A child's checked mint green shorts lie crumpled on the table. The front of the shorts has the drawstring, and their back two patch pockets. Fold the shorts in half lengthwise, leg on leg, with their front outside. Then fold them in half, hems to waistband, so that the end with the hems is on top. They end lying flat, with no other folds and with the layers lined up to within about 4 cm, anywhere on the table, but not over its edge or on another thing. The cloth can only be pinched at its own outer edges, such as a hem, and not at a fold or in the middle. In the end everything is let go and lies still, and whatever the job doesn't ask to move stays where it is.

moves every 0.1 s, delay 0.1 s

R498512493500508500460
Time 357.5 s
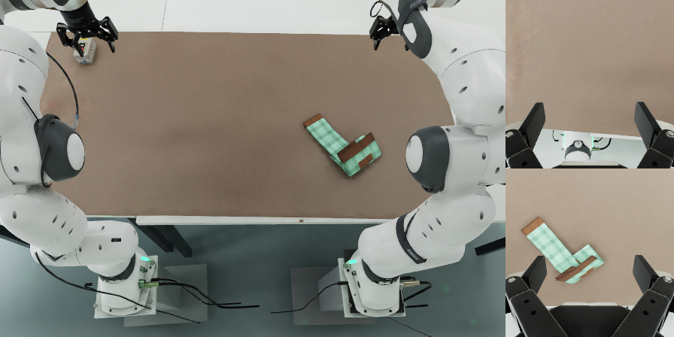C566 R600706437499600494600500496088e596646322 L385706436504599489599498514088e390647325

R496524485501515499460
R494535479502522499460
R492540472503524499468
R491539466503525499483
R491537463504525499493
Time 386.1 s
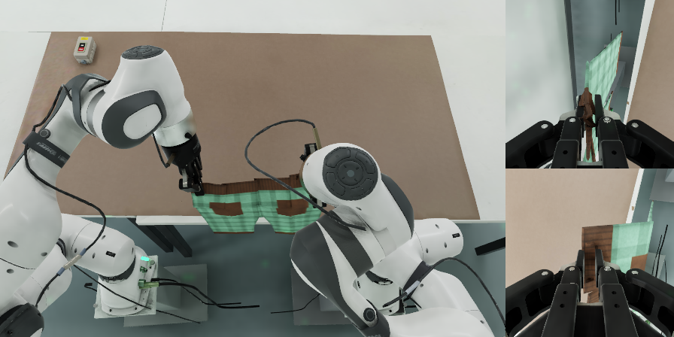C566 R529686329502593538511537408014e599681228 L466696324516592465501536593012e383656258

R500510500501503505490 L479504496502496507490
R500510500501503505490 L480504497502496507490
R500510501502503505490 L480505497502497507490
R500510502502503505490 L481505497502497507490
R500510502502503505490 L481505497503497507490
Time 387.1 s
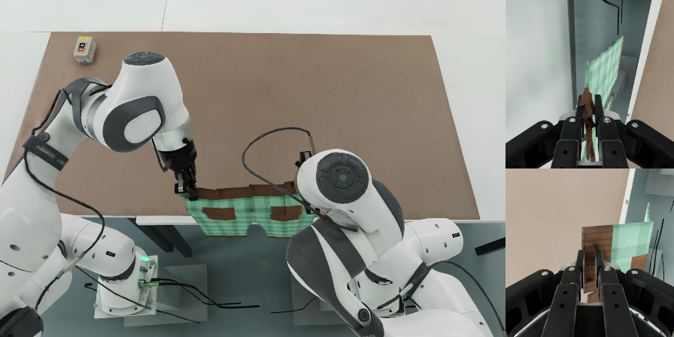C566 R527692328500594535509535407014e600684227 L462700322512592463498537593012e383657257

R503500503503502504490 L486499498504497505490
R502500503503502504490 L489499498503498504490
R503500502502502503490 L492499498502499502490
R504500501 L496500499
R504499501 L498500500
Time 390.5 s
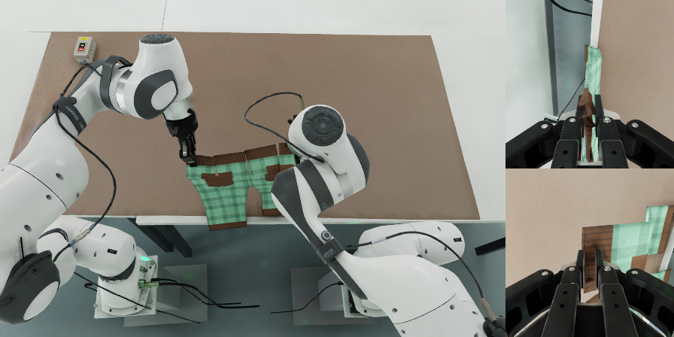C566 R526711365501592539505539408014e587670238 L457720356509593465494535593012e392647278

R493525537497498502490 L494516547
R493526538497498503490 L494516549
R492526539496498503490 L493517551499501500490
R492524537496498503490 L493516549
R491524538496498503490 L493516550
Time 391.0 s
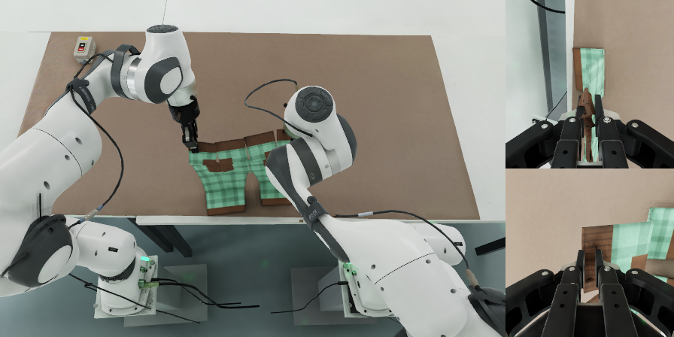C566 R526720380501593537505537407014e580662249 L457728371509593464494536593012e396644291

R490523539496498503490 L493517550499501499490
R490522538497498502490 L493516548
R490524538497498502490 L493518548
R491526539497498501490 L493520549499500499490
R491528539497498501490 L493522549
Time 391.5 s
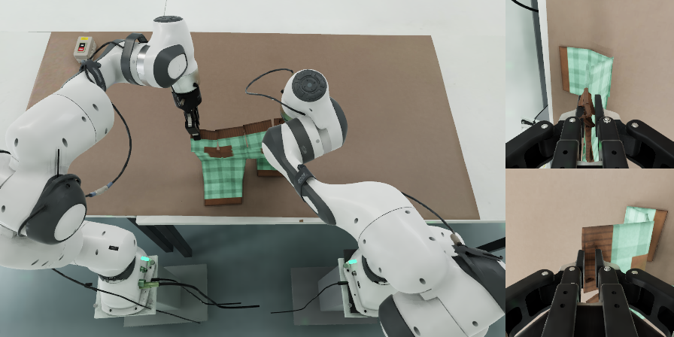C566 R525728395499594535505535407014e574654263 L456737385508592462494538592012e399644307

R493520528497498501490 L494515538
R492521529497498501490 L494516539
R493522531 L494517541500501498490
R492526536 L493519545
R493521528 L493514538
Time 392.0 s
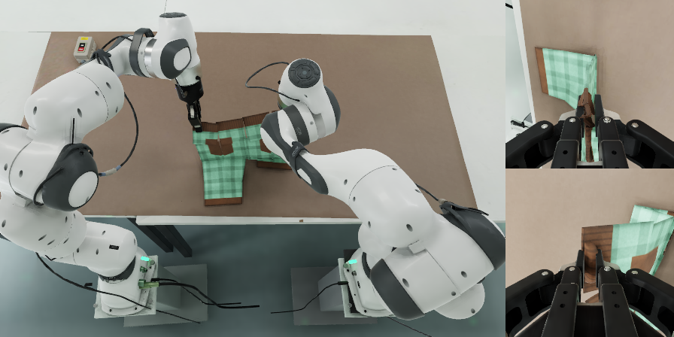C566 R524738408499594534507534406014e572649280 L455747398508591460493540591012e401647322

R492523529497500501490 L493516540
R492523531497501501490 L493518542500501498490
R491527536497501502490 L492520546
R491521528498501503490 L493514538
R490523529497501504490 L492516541
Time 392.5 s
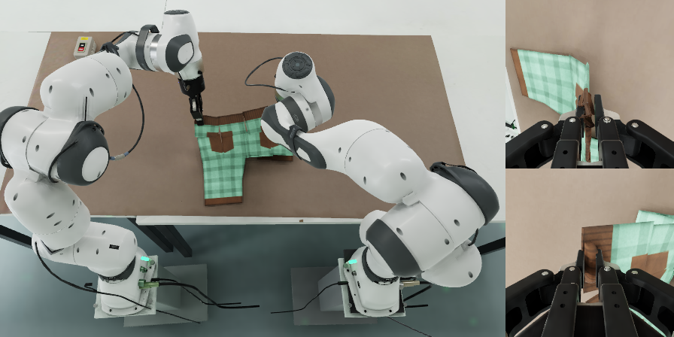C566 R524746418501595532507532406014e574646296 L455754408508591459493542591012e402651334

R491524531497501503490 L492517543500501498490
R490524529497501503490 L492518545
R488518524497500505490 L491513537
R488512518495500508490 L491508529
R490514516494500507490 L491506528
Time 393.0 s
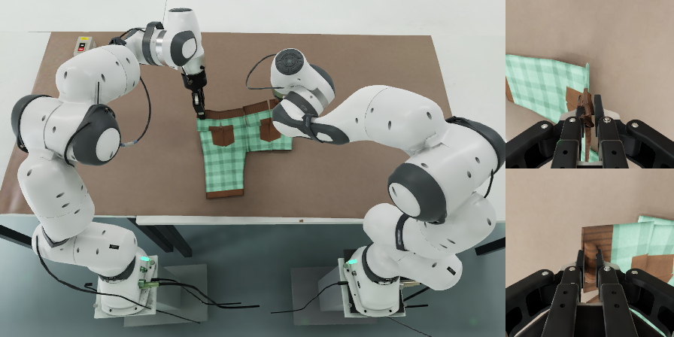C566 R523752429501594533508533406013e586646318 L455763418508590457494543590012e403657345

R492517514495501504490 L491504528
R491518511496501501490 L491504528
R492517509497501500490 L491504527
R493514507 L492504525
R494512506 L493502522
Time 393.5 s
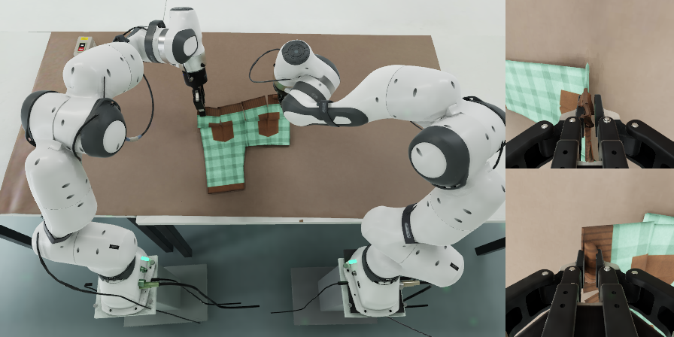C566 R522757435497595531507531405013e597650333 L454767424508590458494543590012e404661351

R495510504 L493500520
R495510504 L493499519
R495511504 L493498519
R495511504 L492499519
R494510501 L492499516
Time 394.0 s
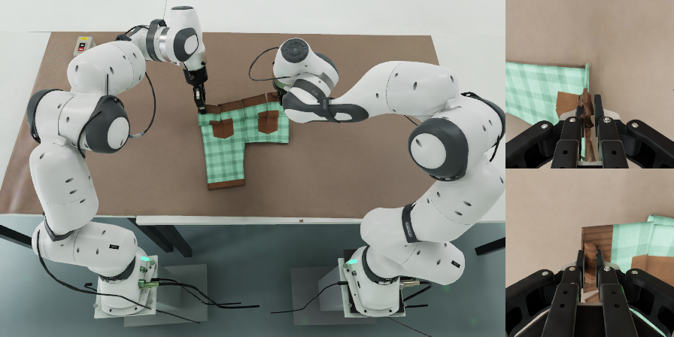C566 R522759439497595531507531405013e598653337 L454768428509590458494542590012e404664354

R494509499 L492499513
R494507497 L492498510
R495506496 L492498509
R495506495 L493498507
R496506495 L495498505
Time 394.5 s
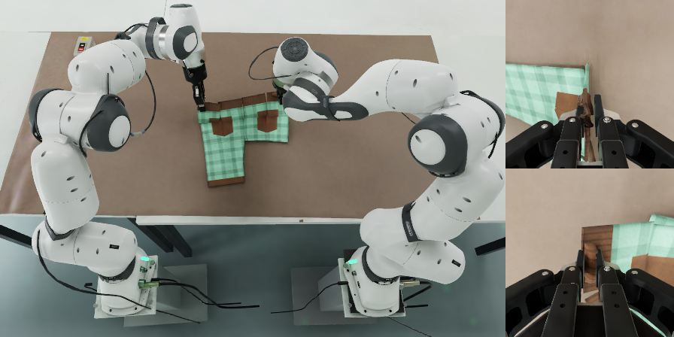C566 R522760439498595530506530405013e598654339 L453769431509591459495542591012e404665355

R496505496 L497498502
R498503498
L502498499
L503498499
L503498499
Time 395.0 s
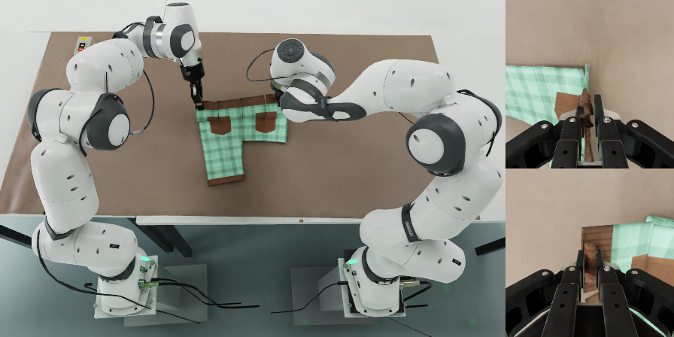C566 R521761438498596529506529405013e598654339 L452769432509591459495542591012e404665356

L502498499
L501498500
hold
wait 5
R501482489 L501481488
R502463478 L502463478
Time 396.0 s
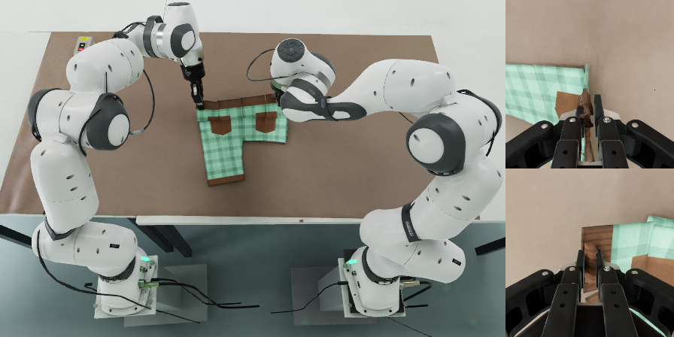C566 R521761438498596529506529405013e596653336 L452768431509590458496542591012e403664354

R504447468 L502446468
R512445465500500496490 L502435462
R519459469503501493490 L502450467501497500490
R524465468505502490490 L502452463500496499490
R525462467506503490490e426498394 L504453459499496498490
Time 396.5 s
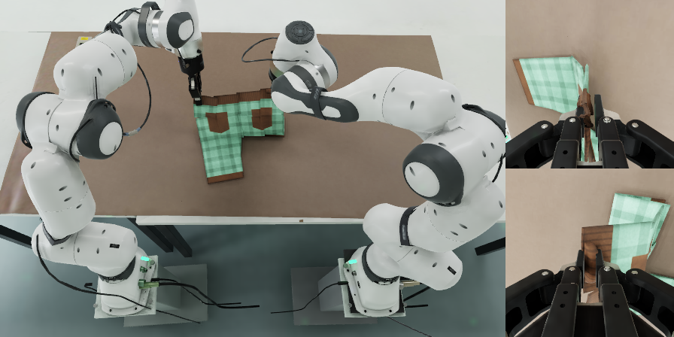C566 R516742428491597524506524403013e588647317 L452749424506591459497541591012e403657346

R524450465507502492490 L505450453499496497490
R519440462507502495490 L506445449500496497490
R516448458506501497490 L506452446501496497490
R515460455505501498490 L506460444501496497490
R514473457504501499490 L506471445501496497490
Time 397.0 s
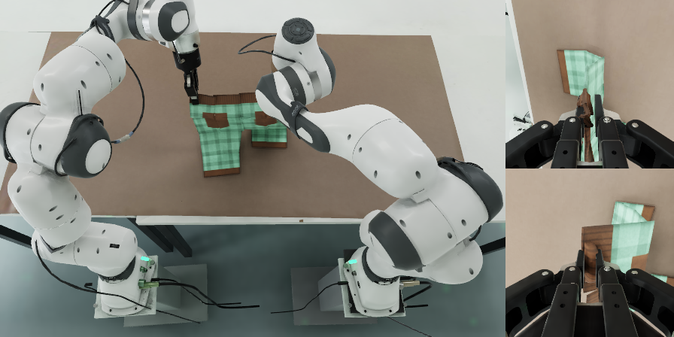C566 R519724415498596527506527404013e573647290 L453731411506591459497542591012e401650332

R515481455504501500490 L506478444501496497490
R514484454504500501490 L506482443501496497490
R514485454504500501490 L506484445501496497490
R514484452504500501490 L506484443501496497490
R514484450505500501490 L507483442502496497490
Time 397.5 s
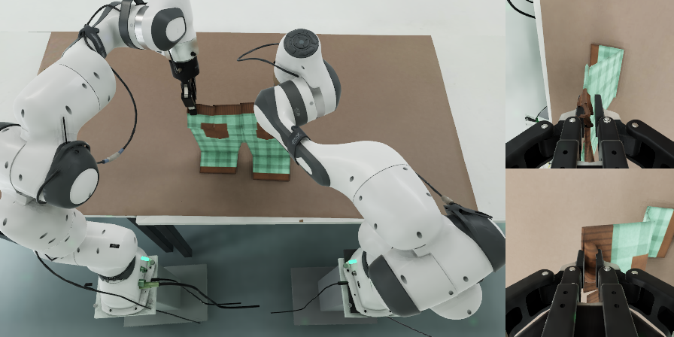C566 R521717398500596528506528404013e573652270 L454723393505591459497541591012e400645315

R513485452505500502490 L507484443502496497490
R513485451505499502490 L507483443502496497490
R513485451504500502490 L507483442502496496490
R512486452504500503490 L507484444502496496490
R511486452504500503490 L507484443502496496490
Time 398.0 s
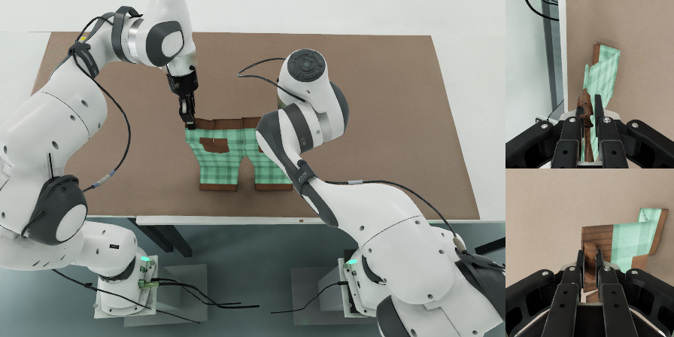C566 R523711383501595530507530405013e576658256 L455717378505592460497540592012e398644301

R510486451504500503490 L507484443502496496490
R509487453504501504490 L507485444502496496490
R509487452504501504490 L507485444503496495490
R508487452504501505490 L508485443503496495490
R508488453504501505490 L507486445502496495490
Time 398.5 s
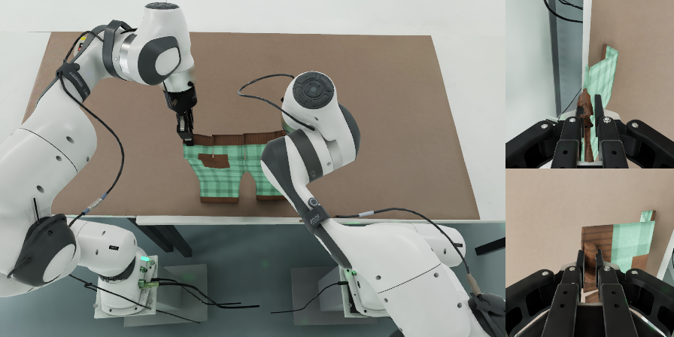C566 R524705366502595532508532406013e581666243 L456710362504592462496538592012e395645285

R507488452504501505490 L507486444502496495490
R507489452503501505490 L507486444502497495490
R507489454503501505490 L507486446502497494490
R506489454503500505490 L508486445502497494490
R506489454503500505490 L508486446502497494490
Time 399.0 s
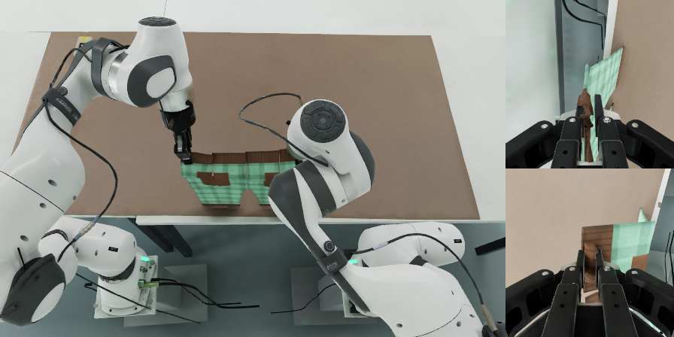C566 R526699348502594534507534406013e589676233 L457703344504593464495536593012e392650271

R505490456503500505490 L507487448502497494490
R503492467503500505490 L506492460502497494490
R502493472503500505490 L505494464502497494490
R501494476502500504490 L505495468501497494490
R501495477501500504490 L506496469500497494490
